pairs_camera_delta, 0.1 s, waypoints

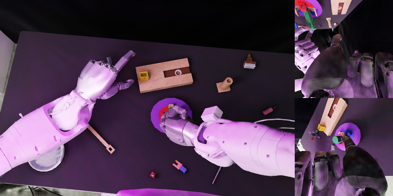R 89 51 827, -5 -55 84, 100 -2 4, 35, tips -49 -73 200, -45 -117 200, -24 -78 97, -4 -79 90, 16 -86 80. L -57 -91 776, 60 -38 70, 8 -85 -53, 79, tips -55 57 197, -55 150 197, -24 82 99, -5 83 92, 16 87 82. Camera 953, 0 -26 -97

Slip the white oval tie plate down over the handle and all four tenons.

R: position x=+1 y=+1 z=-8 rotation rx=+0.1 ry=+0.0 rz=+0.2 grip=+3 thumb thumb_x=+0 thumb_y=-1 thumb_z=+0 index index_x=+0 index_y=+1 index_z=+0 | L: position x=+0 y=+0 z=+0 rotation rx=+0.1 ry=-0.1 rz=-0.2 grip=+2 thumb thumb_x=+0 thumb_y=+0 thumb_z=+0 index index_x=+0 index_y=-1 index_z=+0 middle middle_x=+0 middle_y=+0 middle_z=+0
